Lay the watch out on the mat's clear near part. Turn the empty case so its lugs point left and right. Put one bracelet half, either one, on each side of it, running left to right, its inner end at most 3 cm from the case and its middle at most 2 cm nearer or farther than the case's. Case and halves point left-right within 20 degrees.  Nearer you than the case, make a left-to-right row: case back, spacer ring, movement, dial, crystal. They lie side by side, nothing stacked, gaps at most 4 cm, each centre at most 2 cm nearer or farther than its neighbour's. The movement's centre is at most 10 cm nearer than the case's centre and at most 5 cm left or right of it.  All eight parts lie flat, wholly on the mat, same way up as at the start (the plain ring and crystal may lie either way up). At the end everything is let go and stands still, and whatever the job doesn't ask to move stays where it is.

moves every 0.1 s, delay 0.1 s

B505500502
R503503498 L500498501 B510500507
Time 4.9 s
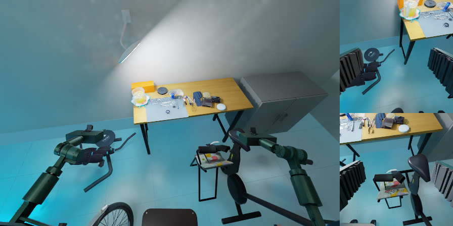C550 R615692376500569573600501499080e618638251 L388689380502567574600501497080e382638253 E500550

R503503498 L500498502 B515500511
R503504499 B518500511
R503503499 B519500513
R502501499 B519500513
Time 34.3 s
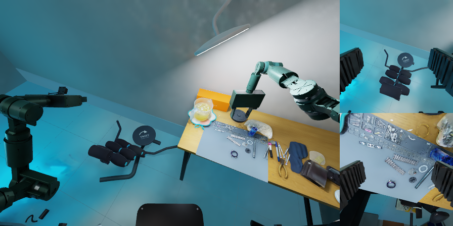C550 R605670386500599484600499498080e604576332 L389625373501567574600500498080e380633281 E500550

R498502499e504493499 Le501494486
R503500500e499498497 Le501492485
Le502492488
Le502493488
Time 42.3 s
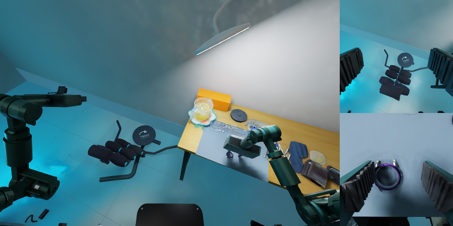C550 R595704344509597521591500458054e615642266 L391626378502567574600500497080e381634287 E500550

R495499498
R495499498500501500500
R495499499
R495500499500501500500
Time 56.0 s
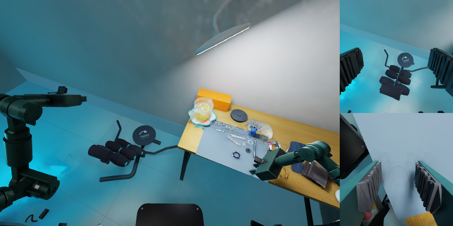C550 R616703321483597515570501572039e665624250 L391626378502567574600500497080e381634287 E500550

R501486500
R501492500
R500498500
hold
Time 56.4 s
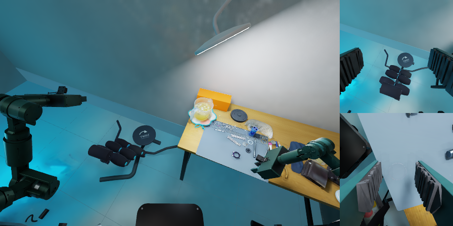C550 R616699321483597515570501572039e666623251 L391626378502567574600500497080e381634287 E500550

hold
R502500507501501499500e497502502
R505503525502502498500e487509510
R507506546503504498500e475517521
R504507561504504499500e463521532
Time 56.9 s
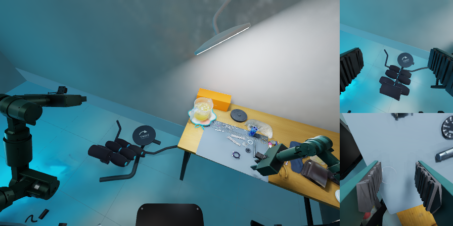C550 R619700330486597518572497569039e660626257 L391626378502567574600500497080e381634287 E500550

R497508565502503499500e455521541
R486506562500502501500e449516548
R475502555499500502500e449510549
R469500544498498503500e453503545
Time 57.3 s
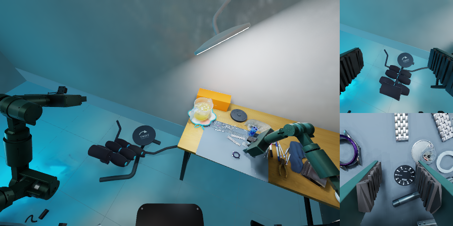C550 R615704356487597519574497567039e643633273 L391626378502567574600500497080e381634287 E500550

R470497533498497503500e462498537
R479497519498497502500e476497524
R491498508e491498510
R498499502
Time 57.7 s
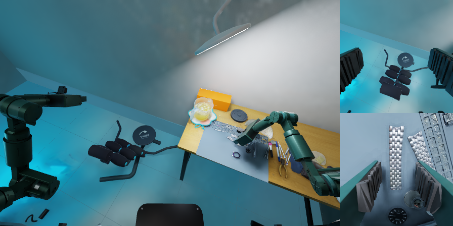C550 R607703365483597517571500570039e631633284 L391626378502567574600500497080e381634287 E500550

hold
hold
hold
R499501500500500500489
R498503500500500500489
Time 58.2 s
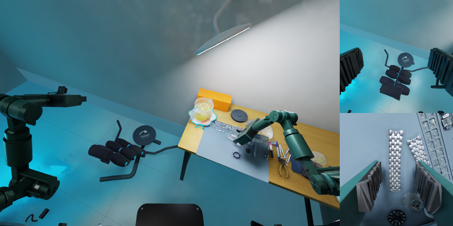C550 R607703366483597517571500570036e631633285 L391626378502567574600500497080e381634287 E500550

R498504500500500500495
R498503500
R498503500
R498503501
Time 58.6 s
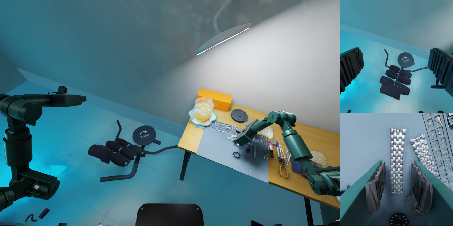C550 R606705365483597516571500570030e630633285 L391626378502567574600500497080e381634287 E500550

R498503501
R499503500
R500504499
R500504499
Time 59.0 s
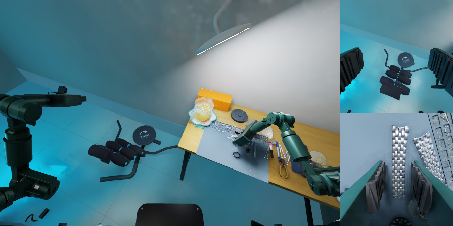C550 R605706365483597516571501570029e630633285 L391626378502567574600500497080e381634287 E500550

R500504499
R500502500
hold
hold
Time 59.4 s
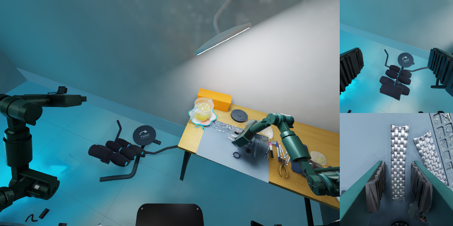C550 R605708365483597516572500570029e629634284 L391626378502567574600500497080e381634287 E500550

hold
hold
R500500500500500500481
R500500500500500500481
R500500500500500500489
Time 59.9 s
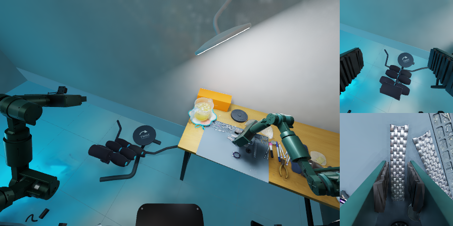C550 R606708365484597517572500570019e629634284 L391626378502567574600500497080e381634287 E500550

R500500500500500500493
R500499500500500500493
R500499499500500500493
R500494500
R500488500
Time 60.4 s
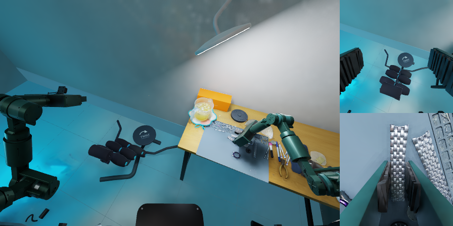C550 R605707365483597516571500570017e630634285 L391626378502567574600500497080e381634287 E500550

R500485500
R500485500
R500485500
R500485500
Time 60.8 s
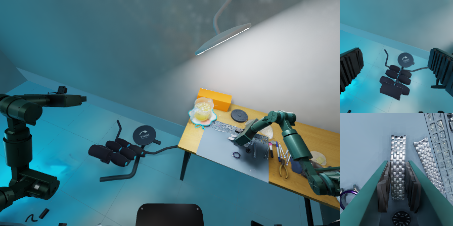C550 R605702364483597516571501571017e630633285 L391626378502567574600500497080e381634287 E500550

R501488500
R501494500
R500498501
hold
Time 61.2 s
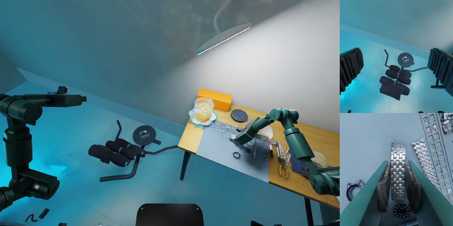C550 R605699364483597516571501571017e632633285 L391626378502567574600500497080e381634287 E500550

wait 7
R507499493500498500490e509500493
R522498474501494499490e532500475
R534496451502488499490e556495457
R532492433500482499490e566486449
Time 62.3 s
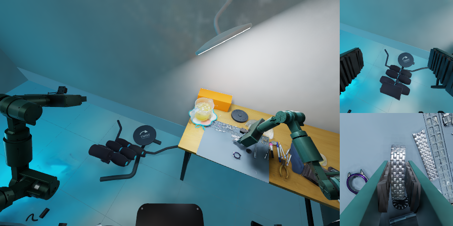C550 R610698357482597517566500575017e639632279 L391626378502567574600500497080e381634287 E500550

R521489431498481499490e559479456
R510492450498486500490e539482472
R504497478499494500490e516491488
R502499496
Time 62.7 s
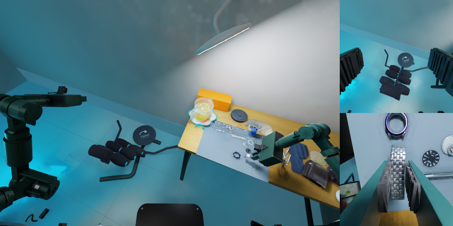C550 R618695333479597510549501587017e660627263 L392626379502567574600500497080e381634287 E500550

hold
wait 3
R502513500e494505497
R505538499e482514489
R505543496e479515487
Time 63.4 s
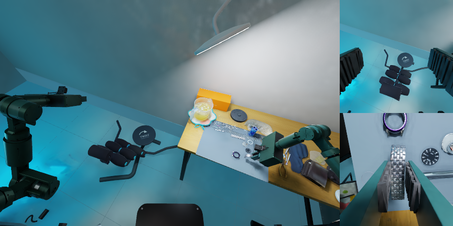C550 R619698335480597512548499588017e659627262 L391626378502567574600500497080e381634287 E500550

R501523495e489507493
R499505499
hold
hold
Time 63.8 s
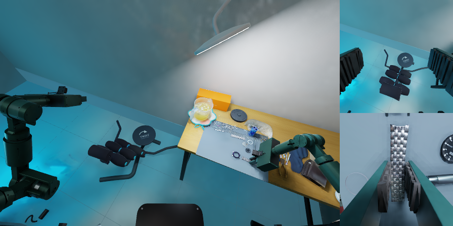C550 R620708333480597511548500588017e655631259 L391626378502567574600500497080e381634287 E500550

hold
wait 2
R500499500500500500519
R500499500500500500519
R500493500500500500513
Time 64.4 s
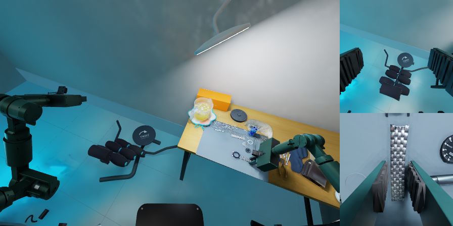C550 R620708333480597511548500588028e655631259 L391626378502567574600500497080e381634287 E500550

R500487500
R500485500
R501485500
R500485500
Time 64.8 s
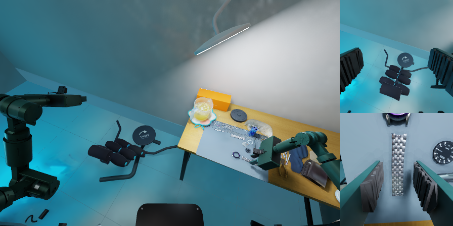C550 R619703334479597511548500588035e656630259 L391626378502567574600500497080e381634287 E500550

R500486500
R501486500
R501491500
R500497500
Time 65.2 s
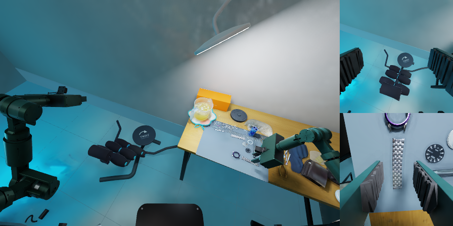C550 R619697334479597511548500588035e658629260 L391626378502567574600500497080e381634287 E500550

hold
hold
R502502510500504500500e496501506
R506508533500515500500e486504519
R509512555501525500500e476506534
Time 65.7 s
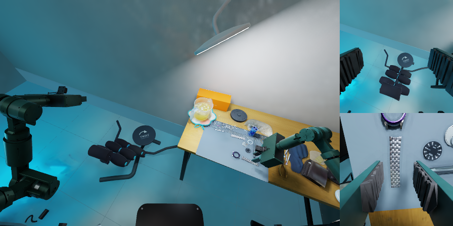C550 R621698336481597512553500585035e656629263 L391626378502567574600500497080e381634287 E500550

R506514562501527500500e470505541
R502512554500524500500e471502539
R498506535500515500500e480500528
R498501515500505500500e491499512
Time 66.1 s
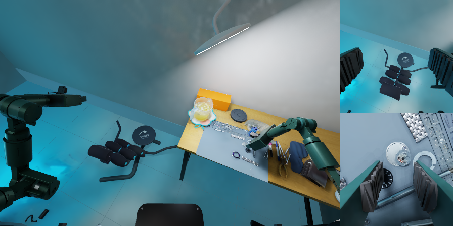C550 R623704359486597518580500561035e646631276 L391626378502567574600500497080e381634287 E500550

R499500503
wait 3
R500501500
R500503499
R499504500
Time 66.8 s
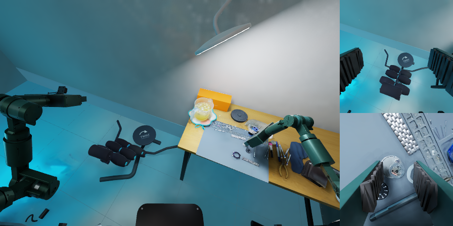C550 R623704361487597519581500558035e644631279 L391626378502567574600500497080e381634287 E500550

R499504501
R500504501
R500504500
R500503500
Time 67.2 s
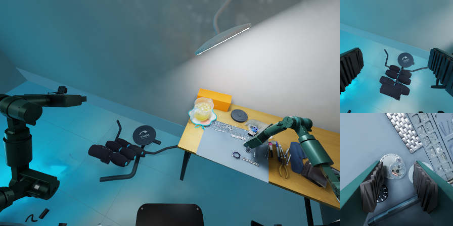C550 R623706361487597518581500558035e644631279 L391626378502567574600500497080e381634287 E500550

hold
hold
hold
hold
R500499500500500500479
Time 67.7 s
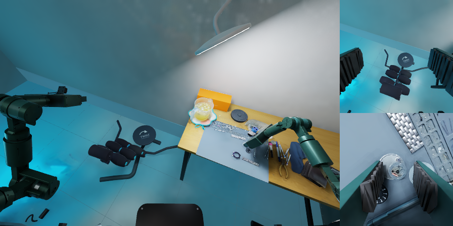C550 R623707361487597518581500558035e644631279 L391626378502567574600500497080e381634287 E500550

R500499500500500500479
R500500501500500500488
R499500500500500500493
R499499500500500500493
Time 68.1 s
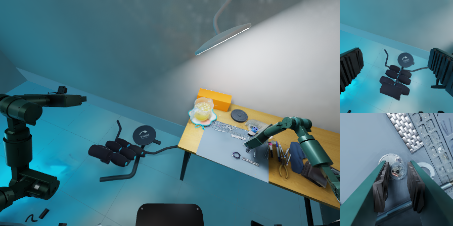C550 R623707361487597518581500558022e644631279 L391626378502567574600500497080e381634287 E500550

R500499500500500500493
R500494500
R500488500
R500485500
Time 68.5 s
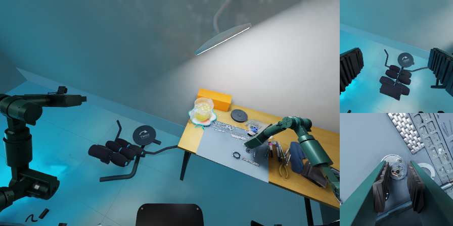C550 R622706361486597518581500559022e644631279 L391626378502567574600500497080e381634287 E500550

R500485501
R500485501
R500488500
R500494500
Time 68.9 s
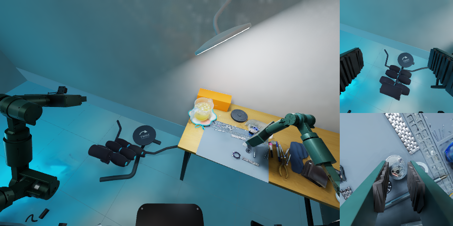C550 R622700361486597518581500559022e645630279 L391626378502567574600500497080e381634287 E500550

hold
hold
hold
R498500498500501500490e499501498
R491504490499504500490e494505494
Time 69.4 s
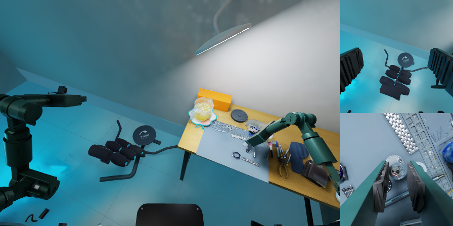C550 R622699361486597518581500559022e645630279 L391626378502567574600500497080e381634287 E500550

R481507481498507499504e488509488
R473509473497509499500e483513482
R468507468498512499490e480515477
R466505465499515499490e478515472
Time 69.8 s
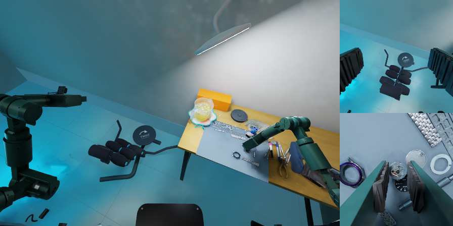C550 R614701353490598518588500548022e640634273 L391626378502567574600500497080e381634287 E500550

R465502465500516499504e476514471
R467497467501516500500e476512471
R471494471502516501490e477510472
R477492476502515501490e480507476
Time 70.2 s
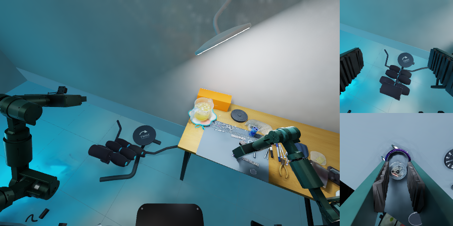C550 R600701339495598520597500525022e631640262 L391626378502567574600500497080e381634287 E500550

R483492482502512501504e485505482
R490495489501507501500e491502489
R496498495500502500490e496501496
hold
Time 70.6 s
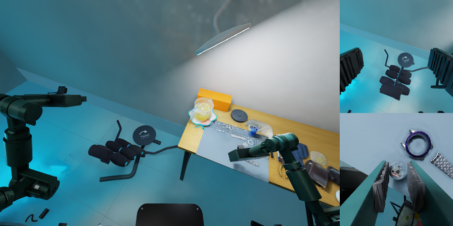C550 R594699333497597523599501510022e625642255 L391626378502567574600500497080e381634287 E500550

R500500501500500500504
hold
R500499500500500500490
R500508500e498500496
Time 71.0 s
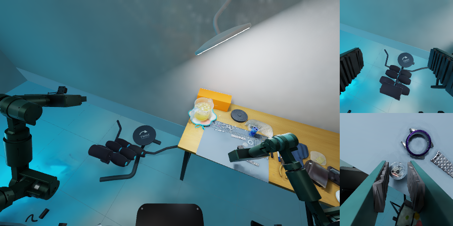C550 R594699332497597522599500510022e625642255 L391626378502567574600500497080e381634287 E500550

R500525501500500500504e494501491
R500528499e494501490
R500514499500500500490e497500494
R500503500
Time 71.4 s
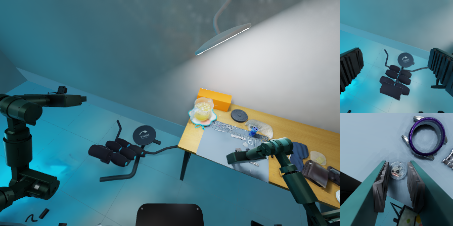C550 R594707332498598522600500509022e623642253 L391626378502567574600500497080e381634287 E500550

R500500500500500500504
hold
R500499500500500500490
R500499500500500500514
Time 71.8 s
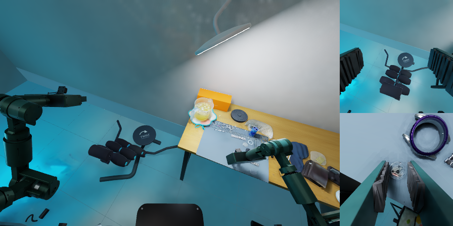C550 R594707332497597522600501509022e623642252 L391626378502567574600500497080e381634287 E500550

R500499500500500500510
R500494500
R500488500
R500485500
